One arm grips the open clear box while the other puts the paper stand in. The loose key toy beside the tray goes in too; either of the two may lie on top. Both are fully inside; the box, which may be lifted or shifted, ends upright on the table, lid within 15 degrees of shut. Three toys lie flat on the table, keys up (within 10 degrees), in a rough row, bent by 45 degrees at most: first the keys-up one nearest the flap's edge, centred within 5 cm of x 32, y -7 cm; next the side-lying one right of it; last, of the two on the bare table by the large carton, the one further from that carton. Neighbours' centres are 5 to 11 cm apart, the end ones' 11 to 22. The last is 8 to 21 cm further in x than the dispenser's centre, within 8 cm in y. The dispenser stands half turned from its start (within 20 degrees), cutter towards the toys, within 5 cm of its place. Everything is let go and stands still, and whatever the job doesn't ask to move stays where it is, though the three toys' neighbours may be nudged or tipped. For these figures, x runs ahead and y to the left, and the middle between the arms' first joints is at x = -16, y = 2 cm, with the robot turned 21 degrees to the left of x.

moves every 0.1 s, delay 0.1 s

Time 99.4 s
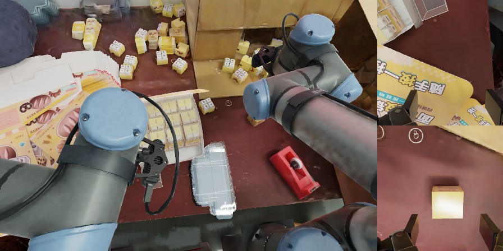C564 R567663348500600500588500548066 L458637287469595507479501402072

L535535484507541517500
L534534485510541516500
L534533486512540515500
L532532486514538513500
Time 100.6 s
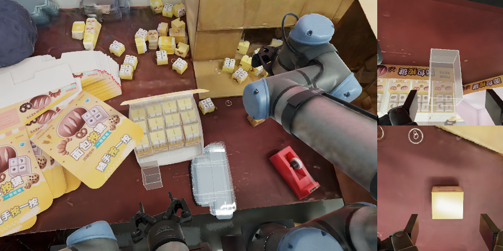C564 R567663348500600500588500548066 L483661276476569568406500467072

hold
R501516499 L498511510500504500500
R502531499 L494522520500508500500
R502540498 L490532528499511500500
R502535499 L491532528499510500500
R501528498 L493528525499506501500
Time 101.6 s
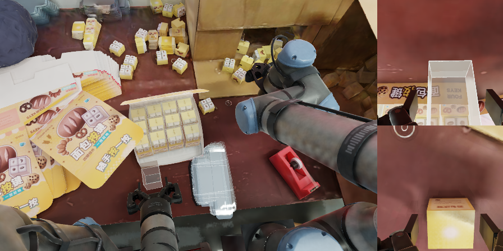C564 R567680348500600500588500548066 L480677291485569570402500480072

L499504503
hold
hold
hold
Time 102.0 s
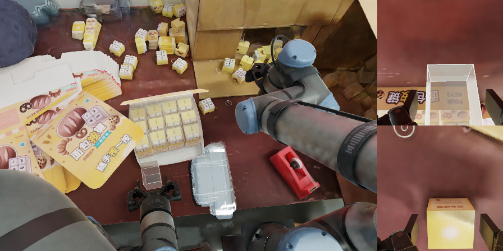C564 R567680348500600500588500548066 L479678293485570570402499480072

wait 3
R500500500500500500460 L500500500500500500460
R500500500500500500460 L500500500500500500460
R500500500500500500460 L500499500500500500460
R500499500500500500460 L500499500500500500460
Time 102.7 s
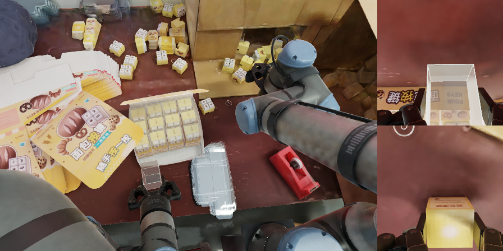C564 R567680348500600500588500548044 L479678293485570570402499480054

R500499500500500500461 L500499500500500500460
R500499500500500500461 L500500500500500500460
R500486501500500500461 L500489500500500500460
R500472501 L500477500
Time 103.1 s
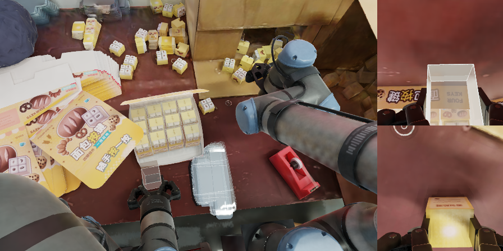C564 R567680348501600500588500548040 L479678292485570570402499480052

R500459501 L500466500
R500458501 L500465500
R499472501 L500477500
R499488501 L500489501
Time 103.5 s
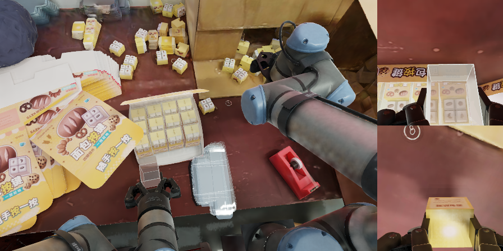C564 R567667348501600500588500548040 L479667292485570570402499480052

hold
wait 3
R491492491504491503490 L506499501495510499490
R482485482508482506490 L511497502489520498490
R471475472513472510490 L516494503482531499490
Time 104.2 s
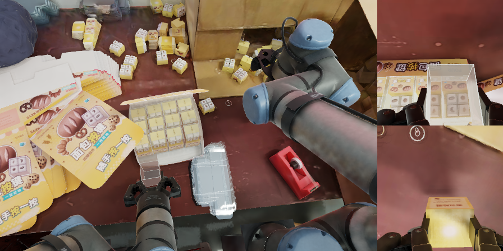C564 R566664346498600503585500553040 L480666293490572568401499486052

R467472469514469512490 L518493503480534501490
R465469466513466515490 L520492503480537504490
R465469465512466516490 L519493503480537505490
R465469465510466517490 L518493503481537508490
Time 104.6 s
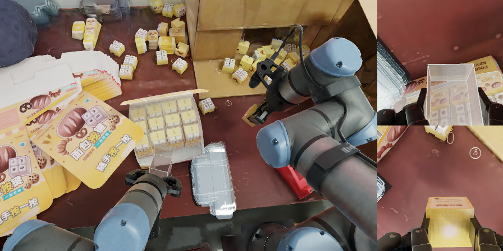C564 R554654335479597515557500582040 L487664293514587547405499530052

R465469464508466518490 L517492503481536510490
R464469464505466519490 L518493502483537513490
R465469464504467519490 L518493502484537515490
R465469464502467520490 L516494502487535516490
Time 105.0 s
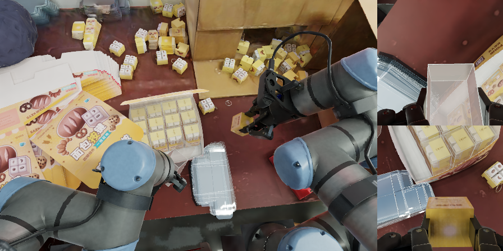C564 R540642321452587508517500598040 L493661294516597517429499570052

R466468464500466520490 L515494503489533516490
R468471466498469518490 L511496502493526513490
R470475469497472516490 L509497502495520510490
R475491479498483510490 L504499501498509505490
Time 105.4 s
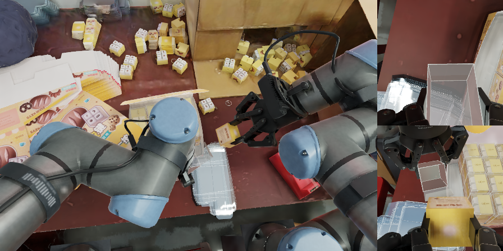C564 R528631308433573484476500597040 L498659295501600501460499592052

R479505487499492505490 L502499501499504502490
R488510495
R495505498
hold
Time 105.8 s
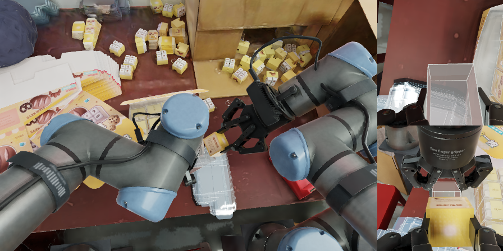C564 R521632304431568476466499594040 L499658296498600500466499594052

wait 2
R492509498
R483518495
R480525493499500500490
R483525494
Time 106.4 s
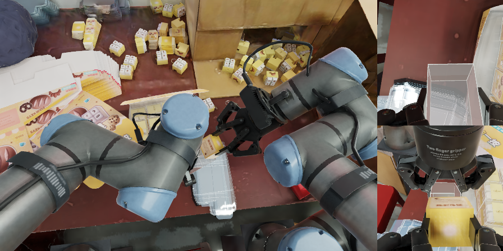C564 R518636303431568476466499594040 L499658296498600500466500594052

R488523495
R490521495
R491515496
R491512496
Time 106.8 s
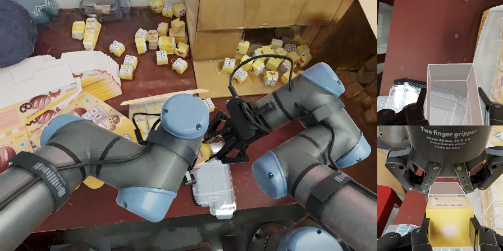C564 R513643301431568475466500594040 L499658296498600500466500594051

R490510496
R489511496
R493507497
R497503499
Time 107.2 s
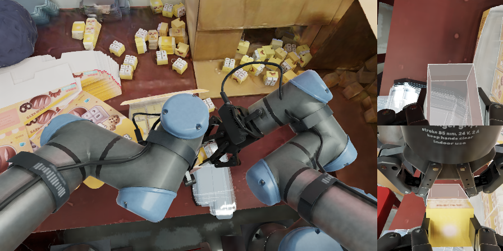C564 R509647300431568475466500594040 L499658296498600500466500594051

hold
hold
R500500500500500500521
R500500500500500500521
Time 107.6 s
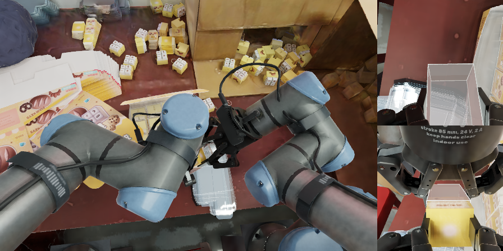C564 R509648300431568475466500594040 L499658296498600500466500594051

R500500500500500500521
R500500500500500500513
R511487504
R523474509
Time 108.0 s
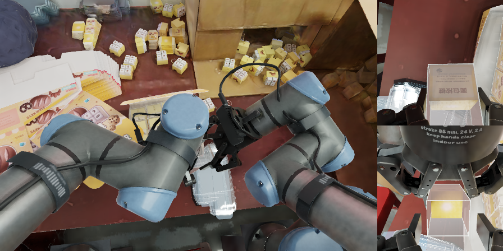C564 R509647300431568475466500594061 L499658296498600500466500594051

R530475526501500499500
R528488539501500497500
R520512555502500494500
R513526561502499493500
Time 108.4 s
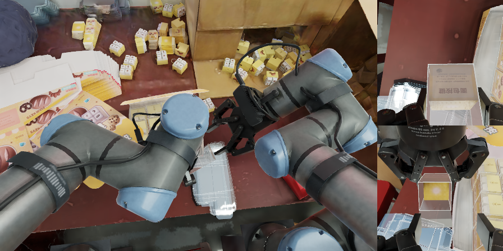C564 R519641310433570476466500594061 L499658296498600500466500594051

R512535566503498493500 L503502501503500493490
R516532567503498494500 L507504502505500486490
R520530567503497494500 L510505504508500478490
R520529567502496495500 L512505505509500476490
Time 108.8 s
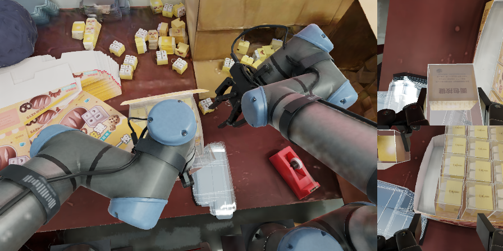C564 R524652334439576477464500593061 L500659296509600504466499594051

R517528564501496497500 L512506505510500474490
R513529561500497499500 L512506504510500474490
R508525547500497499500 L511505504509500475490
R506520536 L510504504509500476490
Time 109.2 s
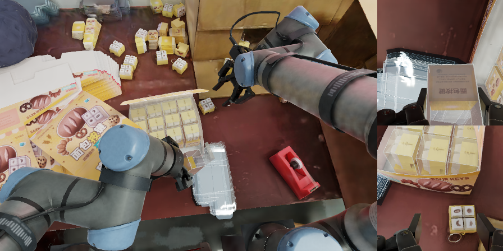C564 R530662357443579475460500591061 L505662297540590516466499594051

R503510517 L508503504506500482490
R502504508 L506503503505500486490
R500500500 L503501502502500493490
L501501500501500497490
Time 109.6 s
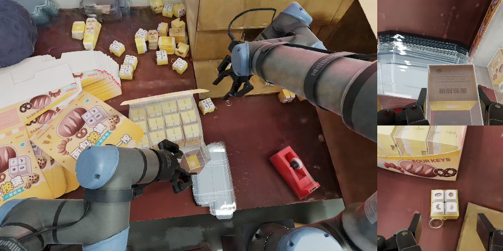C564 R531666363444579474458500591061 L508663299559578522466499594051

hold
hold
hold
hold
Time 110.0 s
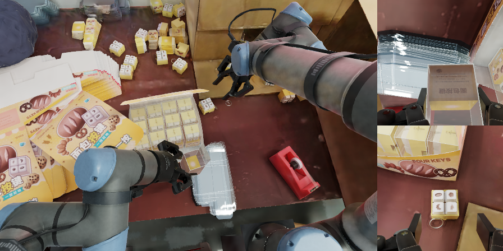C564 R531666363444579474458500591061 L508663299560577522466499594051

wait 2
R491512494
R482524489
R477531486
R480528489
R484522492
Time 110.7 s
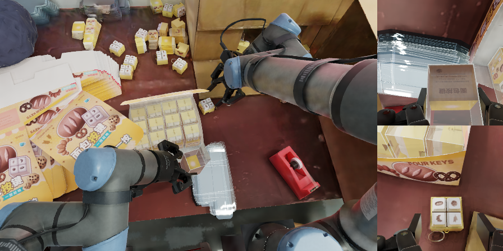C564 R525674360444579475458500591061 L508663299560577522466499594051

R487519493
R493511495
R497505497
hold
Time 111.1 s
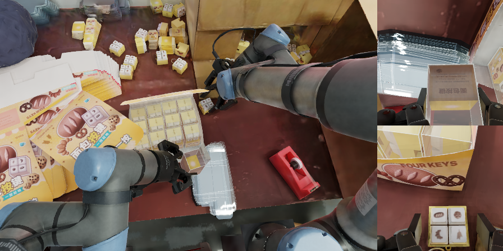C564 R521679358444579475458500591061 L508663299560577522466499594051

hold
hold
R500500499500501500460
R500500499500501500460
R500500499500500500460
